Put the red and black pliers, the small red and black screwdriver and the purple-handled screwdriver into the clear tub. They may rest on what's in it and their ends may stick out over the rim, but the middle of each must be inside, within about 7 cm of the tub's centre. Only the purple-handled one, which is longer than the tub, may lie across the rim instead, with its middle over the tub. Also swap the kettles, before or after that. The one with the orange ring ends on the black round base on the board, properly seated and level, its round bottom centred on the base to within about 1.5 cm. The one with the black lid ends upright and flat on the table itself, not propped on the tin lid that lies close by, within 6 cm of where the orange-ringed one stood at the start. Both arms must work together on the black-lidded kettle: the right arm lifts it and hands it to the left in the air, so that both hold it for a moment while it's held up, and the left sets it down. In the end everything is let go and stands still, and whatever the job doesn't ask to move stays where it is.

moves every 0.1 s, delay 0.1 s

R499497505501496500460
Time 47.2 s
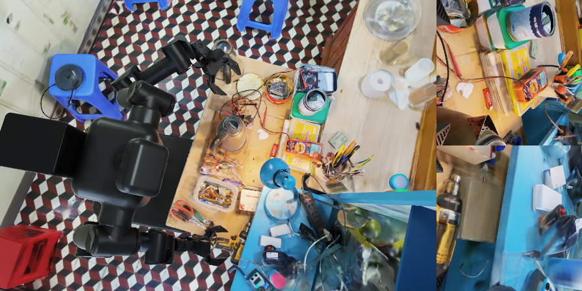C579 R509839200581558496495500400108e372788213 L517808373569558457445504417108e401789362

R499494510501493500460
R498490513501489500460e495491465
R497488519502486500460e496489457
R496487517500484499472
R497487519501484499482
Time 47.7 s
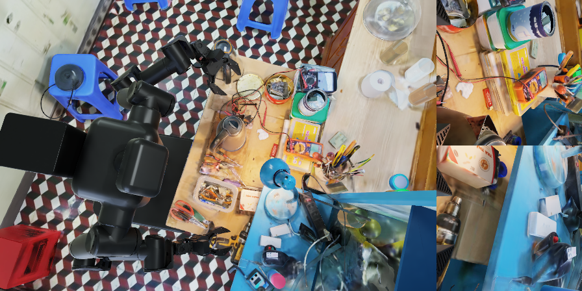C579 R509834210580557516516504401051e372785202 L517808373569558457445504417108e401789362

R497488518502485500492
R497487518502485500500
R499489514501488499500
R500491510500491499500
R500495506500495499500
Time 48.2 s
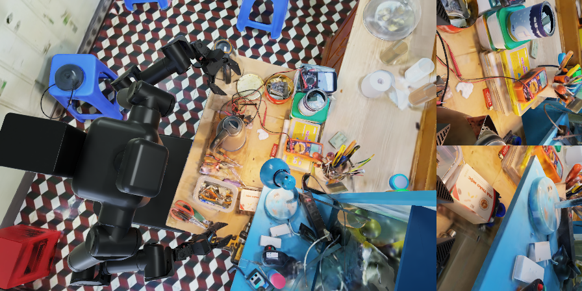C579 R507828219574556536539507408044e373782192 L517808373569558457445504417108e401789362

R500497501
hold
hold
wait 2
R502501502501499500500e503502500
R506502511504497500500e508507502
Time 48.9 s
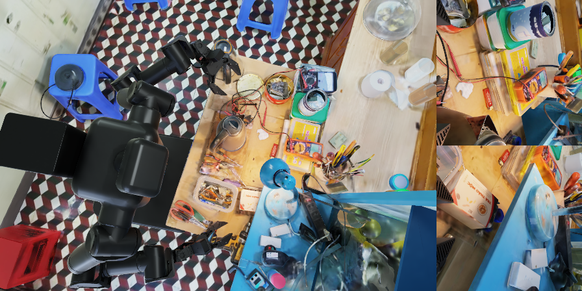C579 R507828219574556538541507409044e375783191 L517808373569558457445504417108e401789362

R512504523507494499500e515513505
R518504537511491497500e521518508
R522503548513488496500e529522510
R524500560515484495500e537524512
R524495571516480494500e545525514
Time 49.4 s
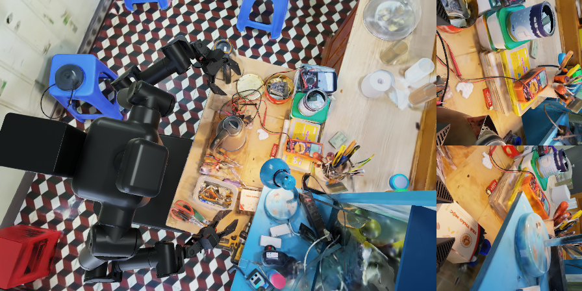C579 R515829240566542562559521422044e386791194 L517808373569558457445504417108e401789362

R520491578516476493500e552524515
R515485584515473492500e558520516
R507481587513470491500e563516517
R497479585511467490500e566510517
R487481579507465490500e569504517
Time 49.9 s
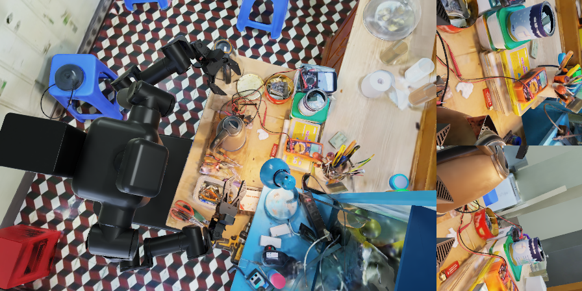C579 R518822282527514595592525470044e414799202 L517808373569558457445504417108e401789362

R479485568504464490500e569497516
R473490555501463489500e567491516
R471497539497464489500e564485516
R472503524494466490500e558481515
R476507511492469491500e552478514
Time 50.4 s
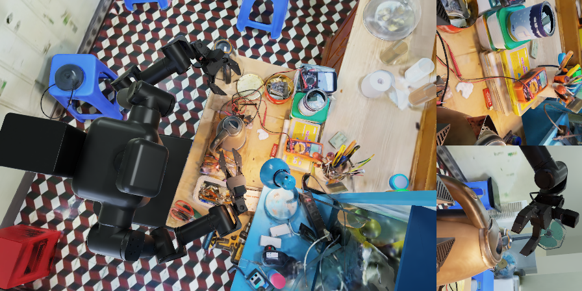C579 R503818307465515592594508534044e445795209 L517808373569558457445504417108e401789362

R481510500491473492500e545477513
R487510492490477493500e537478511
R492509488491482494500e529481509
R496506490493487496500e521485507
R498505493495492498500e513490505
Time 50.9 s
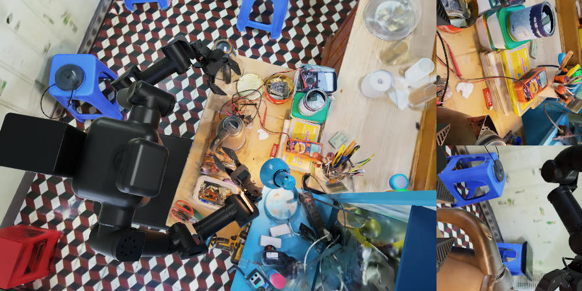C579 R495823303436532569575507566044e462786214 L517808373569558457445504417108e401789362

R500502498498497499500e506496503
hold
hold
hold
hold
L500500500500500500460
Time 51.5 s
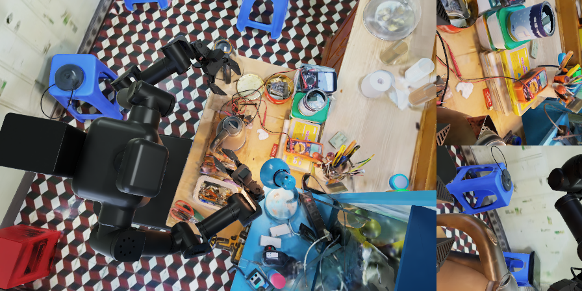C579 R496823302434534567573507568044e464785215 L517808373569558457445504417108e401789362

L500499500500500500460
L500499500500500500460
L500499500500500500460e496495505
L500499500500500500470e496495505
L499501501501500500480
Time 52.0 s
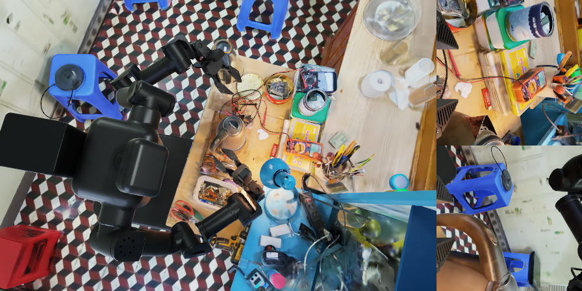C579 R495823302434534567573507568044e464785215 L517808373569558456445503417051e401789363

L500500500500500500491
hold
hold
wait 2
L501502499e499499501
L503506498501500499500e497497502
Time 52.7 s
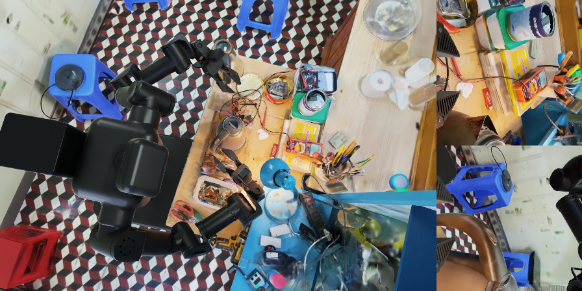C579 R495823302434534567573507568044e464785215 L517808373569558457445503417043e400788363

L506511495501501497500e494495503
L508516492500501496500e492492504
L509521491499499495500e489489505
L509524490498498494500e487487506
L506526490497496493500e486485507
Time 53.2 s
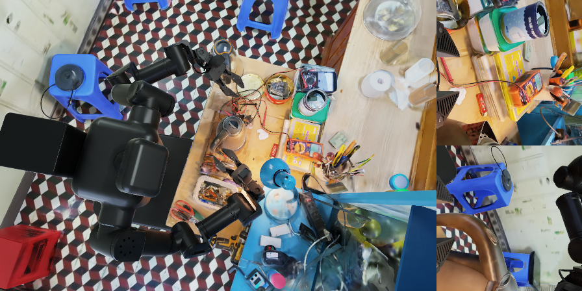C579 R495823302434534567573507568044e464785215 L523814369575550458447509416043e396783365

L502526493495493493500e485483507
L496527498493489494500e484481507
L491526506492485495500e484480507
L483528514492483496500e485479506
L476528523493480497500e486479506
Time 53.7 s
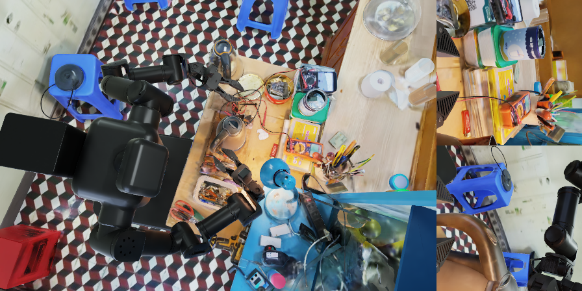C579 R495823302434534567573507568044e464785215 L522824372590534473470505405043e388774369

L469529530494478499500e487479505
L462529535495478501500e488479505
L458527537496478502500e490481505
L457524536497480503500e491483504
L460519530498484503500e493485502
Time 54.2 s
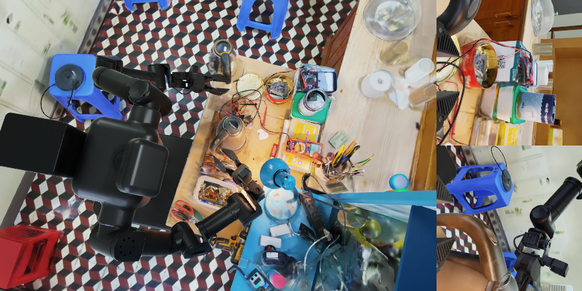C579 R495823302434534567573507568044e464785215 L505836391594532509511497401043e383765371

L468513524499488503500e495489502
L480509514500493502500e497493501
L492504504e499497500
L498501500
hold
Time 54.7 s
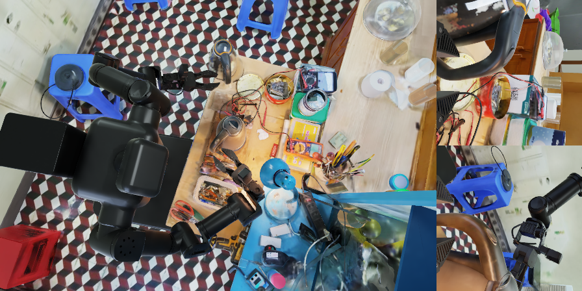C579 R495823302434534567573507568044e464784215 L496840398592534520523497403043e382762372

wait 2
R495502508e501499500
R482509523500498499500e503497500
R470516529500497500500e505496500
R473517520499497500500e503497499
R486511505e501499498
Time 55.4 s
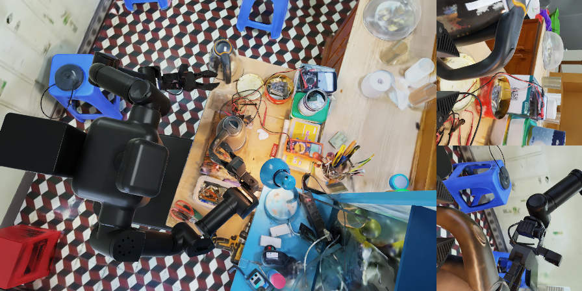C579 R487828313433534566572506569044e465784215 L496840398592534520523497403043e382762372

R497503499
hold
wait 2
L516509503e510511505
L549521511499501500500e532531515
L561520514499502500500e539535516
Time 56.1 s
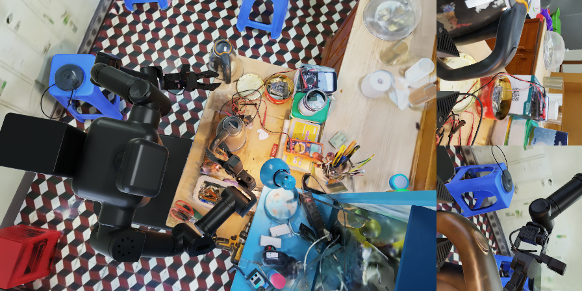C579 R486828313433534566571507570044e466783215 L504844400592535520522497403043e385765374

L536507508e522519508
L509501504
L499501502
hold
hold
R500500500500500500460 L500501501500500500460
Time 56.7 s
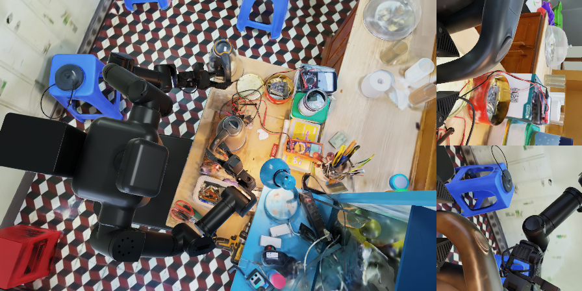C579 R486828313433534566571507570044e466783215 L513846402592534518521497402043e392771377

R500500500500500500460 L500500501500500500460
R500500500500500500467 L500500501500500500469
R500499500500500500473e507493495 L501498501501500499477
R500499500500500500473e509491494 L501498501501500499477
R500499499500499499473 L501497501500499499477
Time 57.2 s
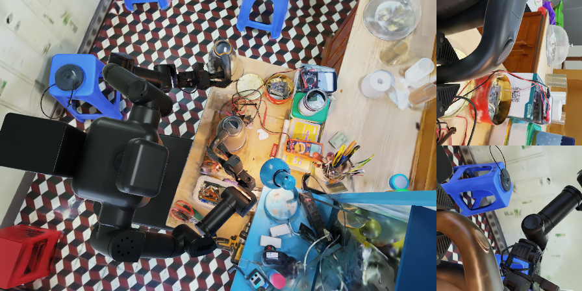C579 R486828313433534566572507569028e467782213 L512847402592535518520497402024e392771377

R500493500 L501491501
R501487500 L501486501
R501475501 L502474502
R501465503e511486482 L504464503
R500465498502504499490e506487470 L503465497501505498490
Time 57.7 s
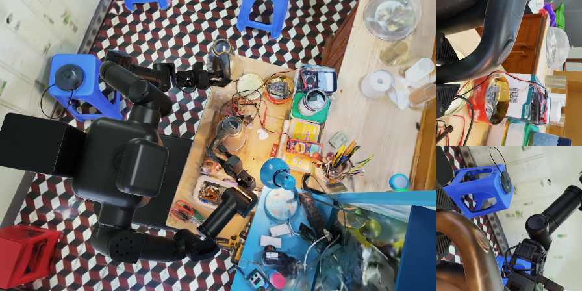C579 R486822312433534566572509569028e468780207 L512840402591536519522496402024e390766379

R497473490501507498490 L500470492501510499490
R494479486501508499490 L497476488501513499490
R494478488502508500490 L496479486501514498490
R494479487502510500490 L495481484501515498490
R494480485502511499490 L495481485501516498490
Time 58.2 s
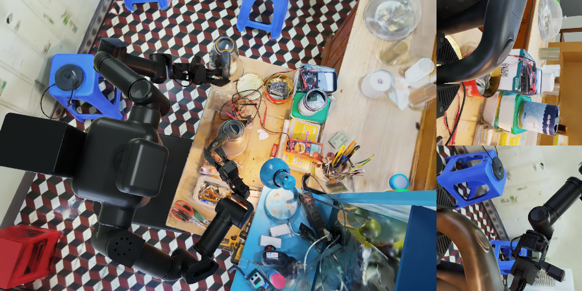C579 R484813306445536576583509556028e464776189 L509831393593536496498496400024e388755384

R493480484502511499490 L496482487501515498490
R493480485503511499490 L496482487501515498490
R493481485502510499490 L495482485501515498490
R493481484502510499490 L495482486501515498490
R493480485502511499490 L495483486501515499490
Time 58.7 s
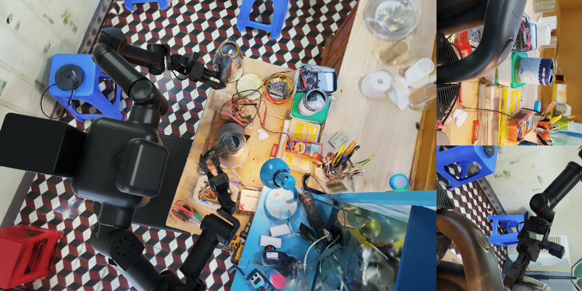C579 R481807297462535586592508537028e451773172 L504824384588535470469495405024e391748389

R493481485502511499490 L496482486501515498490
R492481485502511499490 L496482485501516498490
R493481485501511499490 L496482485501516498490
R493481484501510499490 L496482486501515498490
R493481485502510498490 L496483485501515498490
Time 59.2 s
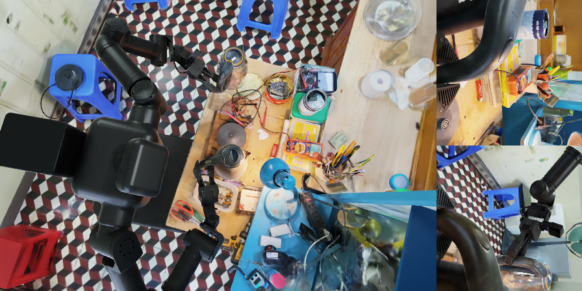C579 R478801288482536592598509516028e438765158 L500818375576536445443495418024e395743394

R494482486502510498490 L496483485500515498490
R493482487502510499490 L497483486500514498490
R494483489502508499490 L498486489500511498490
R494485491501506498490 L499487491500510498490
R498488497501504498490 L501490496500505498490
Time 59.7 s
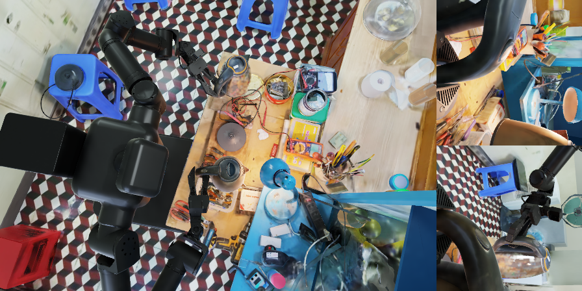C579 R475796281498536593600508499028e427757151 L496813367560536429425495434024e400740398

R499491501 L504493500
R500492503 L503495501
R501492502 L503495500
R501492503 L503495500
R501492503 L503495500
R501492503 L503495500
R501492503 L503495500
R501492503 L503496500
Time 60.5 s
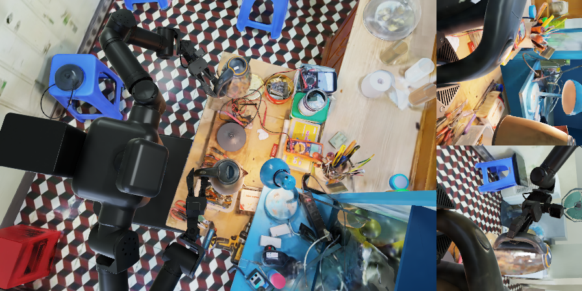C579 R475795281499536593600508498028e425754149 L496812367560535428425495435024e401740398

R501494502 L502497500
R500496501 L502497501
R500498501 L501498501
hold
hold
